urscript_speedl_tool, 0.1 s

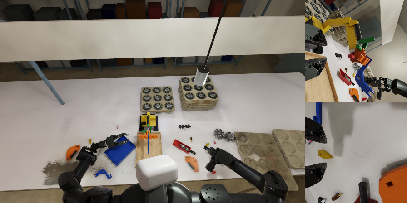R 466 1207 483, 5 85 52, -84 -25 48, 43. L -189 1066 527, 94 7 32, 25 48 -84, 25. Camera 1258, 0 77 64, 100 0 0

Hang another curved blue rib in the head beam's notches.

speedl(in_tool([-0.002, -0.333, -0.033, 0.86, -0.21, 0.39]), a=5) # right
rq_move(133) # right
speedl(in_tool([0.000, 0.000, 0.000, 0.00, 0.00, 0.00]), a=5) # left
rq_move(186) # left
